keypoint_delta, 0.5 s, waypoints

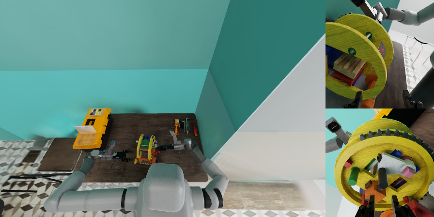R -54 1026 408, -98 17 -7, 9 76 64, 29. L -265 998 339, 97 25 7, 15 -31 -94, 70. Camera 1192, -1 77 64, 100 1 0

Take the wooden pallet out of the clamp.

R500500500499496497500503503 L543469619441599451495543451
